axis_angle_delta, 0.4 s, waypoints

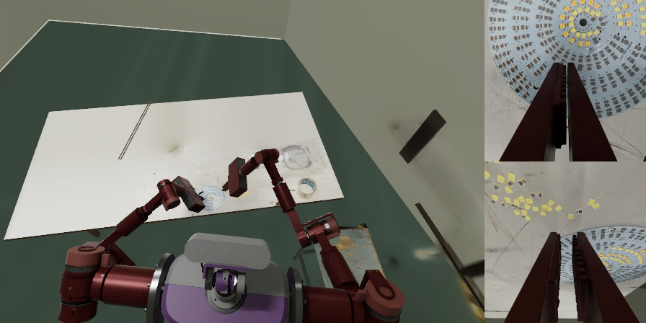R 517 83 26, -7 50 -86, -99 -16 -1, 7. L 450 189 18, 28 -33 -90, -77 -64 0, 0. Camera -92 -26 1171, 56 3 -83, 10 -99 3

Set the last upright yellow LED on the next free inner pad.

right position: -0.2 -0.5 -1.0; rotation: -0.76 -0.65 -0.03 0.1; gripper: 0.6
left position: 0.0 0.0 0.0
